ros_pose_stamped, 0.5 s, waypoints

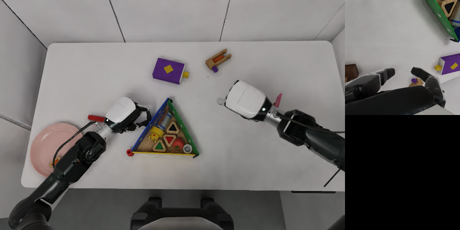R 417 -168 129, 33 11 -94, 35 91 23, 30, tips -12 127 171, -9 180 168, -14 119 104, -35 126 109, -55 129 107. L 400 99 43, -5 -60 -80, 79 -51 33, 0, tips 2 140 169, -1 161 165, 10 120 106, 31 124 110, 49 127 105. Camera 150 -7 849, 32 2 -95, -2 -100 -3
right_pose: {position: {x: 0.4170, y: -0.1683, z: 0.1290}, orientation: {x: 0.196, y: 0.965, z: 0.088, w: 0.151}}
right_gripper: {position: 0.0302}
right_thumb: {thumb_x: -0.0116, thumb_y: 0.1266, thumb_z: 0.1706}
right_index: {index_x: -0.0090, index_y: 0.1800, index_z: 0.1682}
right_middle: {middle_x: -0.0137, middle_y: 0.1191, middle_z: 0.1042}
right_ring: {ring_x: -0.0347, ring_y: 0.1256, ring_z: 0.1091}
right_little: {little_x: -0.0546, little_y: 0.1293, little_z: 0.1065}
left_pose: {position: {x: 0.3997, y: 0.0989, z: 0.0427}, orientation: {x: 0.853, y: 0.415, z: -0.159, w: 0.273}}
left_gripper: {position: 0.0000}
left_thumb: {thumb_x: 0.0015, thumb_y: 0.1400, thumb_z: 0.1687}
left_index: {index_x: -0.0010, index_y: 0.1608, index_z: 0.1654}
left_middle: {middle_x: 0.0104, middle_y: 0.1204, middle_z: 0.1065}
left_ring: {ring_x: 0.0307, ring_y: 0.1238, ring_z: 0.1102}
left_little: {little_x: 0.0487, little_y: 0.1275, little_z: 0.1049}

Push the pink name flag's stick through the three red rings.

right_pose: {position: {x: 0.4293, y: -0.2872, z: 0.1480}, orientation: {x: 0.230, y: 0.946, z: 0.016, w: 0.230}}
right_gripper: {position: 0.0363}
right_thumb: {thumb_x: -0.0116, thumb_y: 0.1265, thumb_z: 0.1706}
right_index: {index_x: -0.0091, index_y: 0.1801, index_z: 0.1682}
left_thumb: {thumb_x: 0.0015, thumb_y: 0.1398, thumb_z: 0.1687}
left_index: {index_x: -0.0010, index_y: 0.1606, index_z: 0.1653}
